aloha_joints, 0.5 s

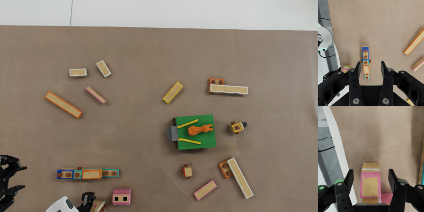R joints 43 34 35 -95 -24 122 6, 190 237 40, 0 0 -100, 99 -13 0, 63. L joints 8 -42 -13 -140 -9 99 -85, 338 371 265, 0 0 -100, 100 -3 0, 47. Camera 452 1 864, 15 -2 -99, 0 -100 2
[0.132, -0.739, -0.221, -2.442, -0.161, 1.726, -1.489, 0.54, 0.749, 0.595, 0.619, -1.661, -0.422, 2.122, 0.100, 0.72]

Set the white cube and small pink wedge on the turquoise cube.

[0.132, -0.739, -0.221, -2.442, -0.161, 1.726, -1.489, 0.54, 0.749, 0.595, 0.619, -1.661, -0.422, 2.123, 0.101, 0.07]
